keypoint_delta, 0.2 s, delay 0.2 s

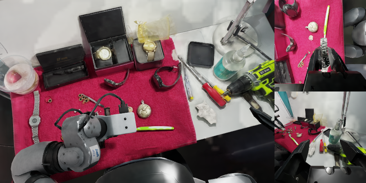R 330 536 139, -66 28 70, 74 7 67, 80. L -54 603 77, 39 91 14, 16 9 -98, 18. Camera 699, 0 96 29, 100 0 0

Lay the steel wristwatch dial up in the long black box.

L497491502499498515503500487
